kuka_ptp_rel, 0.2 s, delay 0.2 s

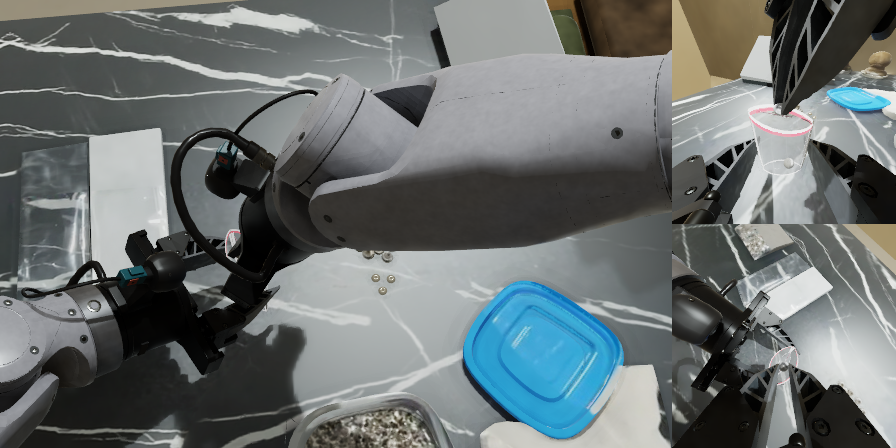R joints 4 -73 -33 -89 109 32 -13, 439 71 102, 23 35 -91, 84 -55 0, 10. L joints 64 -44 -30 -77 -40 -9 -30, 441 72 40, 42 -81 -40, -89 -46 0, 51. Camera 82 36 859, 44 -5 -90, -12 -99 0

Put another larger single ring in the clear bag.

R: PTP_REL {A1 0.17, A2 -0.06, A3 0.05, A4 0.02, A5 -0.38, A6 0.24, A7 0.58}
R: GRIP(24.6)
L: GRIP(45.4)
